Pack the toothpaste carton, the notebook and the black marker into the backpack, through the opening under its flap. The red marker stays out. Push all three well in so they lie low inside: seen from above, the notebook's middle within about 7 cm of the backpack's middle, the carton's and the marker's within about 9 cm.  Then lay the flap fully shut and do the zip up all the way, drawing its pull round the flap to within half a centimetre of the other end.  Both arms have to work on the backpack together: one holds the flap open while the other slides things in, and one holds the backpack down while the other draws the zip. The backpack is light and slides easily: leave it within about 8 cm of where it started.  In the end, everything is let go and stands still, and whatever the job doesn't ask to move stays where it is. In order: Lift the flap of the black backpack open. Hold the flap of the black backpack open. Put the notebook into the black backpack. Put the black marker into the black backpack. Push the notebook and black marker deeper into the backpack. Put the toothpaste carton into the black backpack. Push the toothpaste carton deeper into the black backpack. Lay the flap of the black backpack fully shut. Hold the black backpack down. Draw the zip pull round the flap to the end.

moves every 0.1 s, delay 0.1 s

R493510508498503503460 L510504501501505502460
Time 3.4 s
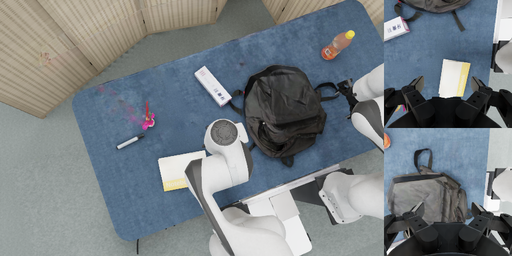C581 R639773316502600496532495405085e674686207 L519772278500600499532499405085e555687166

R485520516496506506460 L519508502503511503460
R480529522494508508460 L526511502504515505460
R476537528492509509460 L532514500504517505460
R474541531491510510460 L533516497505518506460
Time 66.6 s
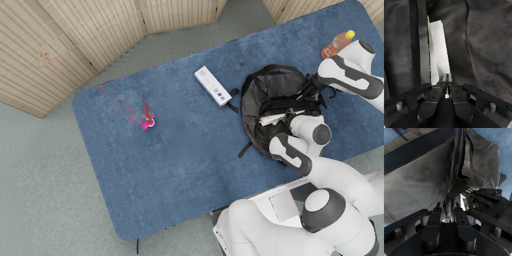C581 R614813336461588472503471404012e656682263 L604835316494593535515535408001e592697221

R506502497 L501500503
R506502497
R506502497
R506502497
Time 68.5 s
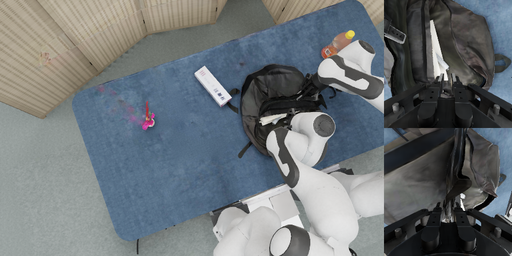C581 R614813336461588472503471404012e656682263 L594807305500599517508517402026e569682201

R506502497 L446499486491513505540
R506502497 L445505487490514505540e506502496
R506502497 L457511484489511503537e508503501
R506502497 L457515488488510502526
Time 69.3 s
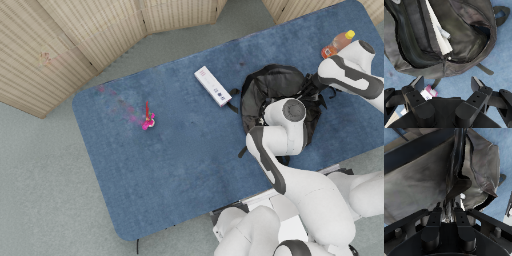C581 R614813336461588472503471404012e656682263 L568801311497599511485511402085e571683201

R506502497 L466519502487513498500
R506502497 L465521506486515497500
R506502497 L474522504486513495500
R506502497 L476524508486513492500
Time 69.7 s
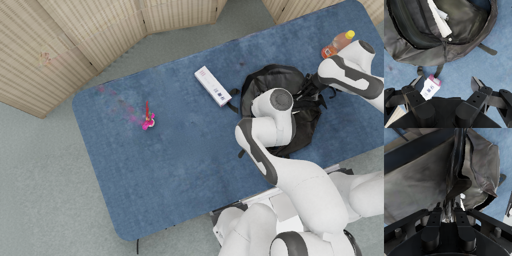C581 R614813336461588472503471404012e656682263 L556801317493599508474506403085e566682208

R506502497 L476526511486514491500
R506502497 L474527514486516491500
R506502497 L482526511487513490500
R506502497 L484528513488512488500e390517546
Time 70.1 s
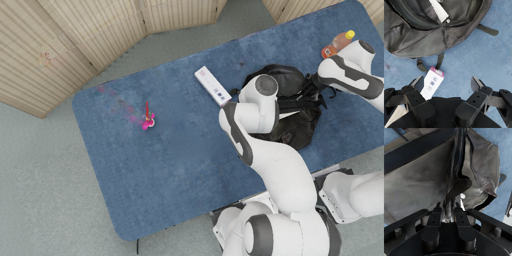C581 R615813336461588472503471404012e656682263 L545801324494600503462500408085e550681219

R506502497 L483530515488512488500e394525545
R506502497 L480531518488513489500
R506502497 L485531514489511490500
R506502497 L485534516489512490500
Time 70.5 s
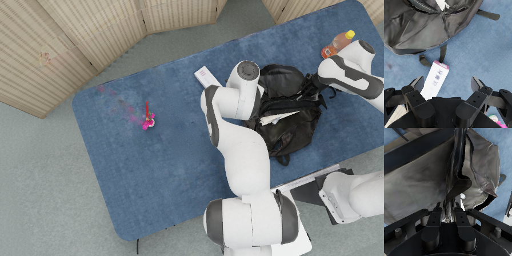C581 R615813336461588472503471404012e656682263 L537802333500600499454499411085e529685228

R506502497 L486537517489514491500
R506502497 L484538521488516492500
R506502497 L488537516489515493500
R506502497 L488541519489515493500
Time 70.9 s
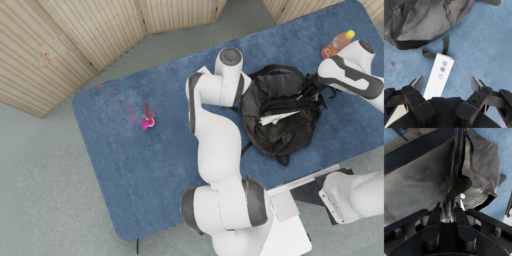C581 R615813336462588472503471404012e656682263 L530804342505600495445499417085e516692236

R506502497 L487544521490516493500
R506502497 L485546524490517493500e457559545
R506502497 L488545519490515493500e462556541
R506502497 L491546518490513493500
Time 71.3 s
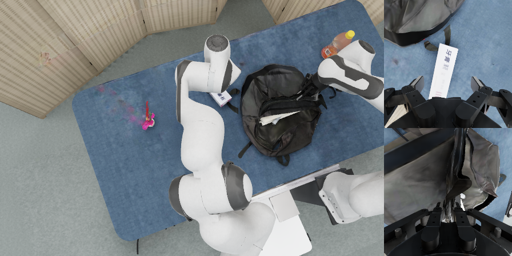C581 R615814336462588472503471404012e656682263 L523806351509599492435500424085e508701244

R506502497 L494547515491512494500
R506502497 L496546512491511495500
R506502497 L499544508491511497500
R506502497 L501542504491510498500
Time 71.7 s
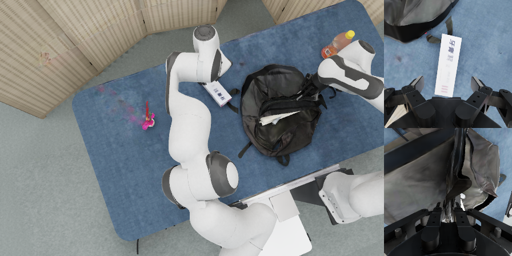C581 R615814336462588472503471404012e656682263 L520809358515598490430503429085e503710250

R506502497 L502541500492509499500e488539524
R506502497 L502540498492508499500e488537521
R506502497 L503540496492508499500
R506502497 L503540496492508498500
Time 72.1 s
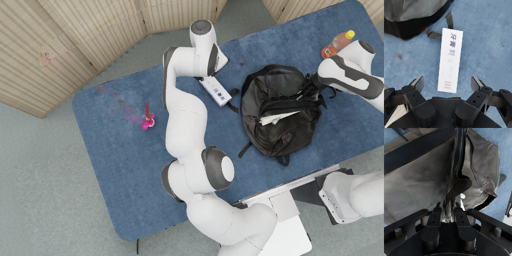C581 R615814336462588472503471404012e656682263 L518810362515598489427504431085e502715254

R506502497 L504540496492508498500
R506502497 L506540494492507499500
R506502497 L507539492492507499500
R506502497 L508539489492506500500e493527514
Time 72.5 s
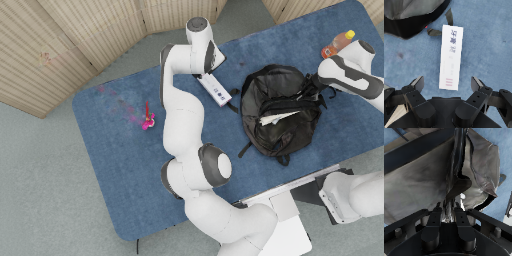C581 R615814336462588472503471404012e656682263 L517810364517598489426505433085e501718255

R506502497 L508538488492506500500
R506502497 L509538487492505500500
R506502497 L509537487492505500500
R506502497 L509537486492505501500
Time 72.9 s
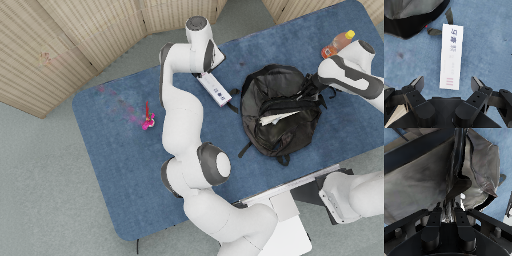C581 R615814336462588472503471404012e656682263 L517811365517598488425505434085e500719256

R506502497 L509537486492505501500
R506502497 L509537486492505501500
R506502497 L509537486493505500500
R506502497 L509537486493505500500
R506502497 L509537486493505500500
R506502497 L509537486493505500500
R506502497 L509537486493505500500
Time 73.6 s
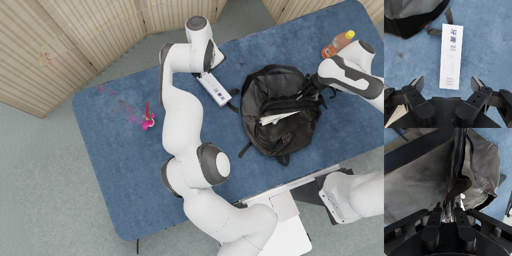C581 R615814336462588472503471404012e656682263 L516811364516598487425504434085e500720257

R506502497 L510535488493504500500
R506502497 L509528491495503499500
R506502497 L506518495497501499500
R506502497 L502509497
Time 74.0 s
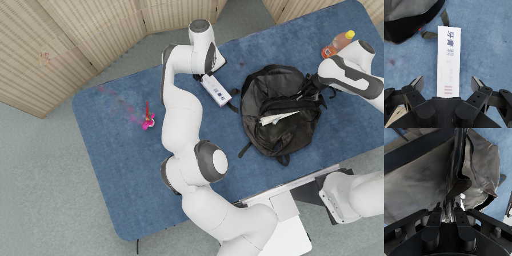C581 R615814336462588472503471404012e656682263 L519819362516597482422501437085e499723258

R506502497 L499504498
R506502497 L499503498
R506502497 L499503497
R506502497 L500504497
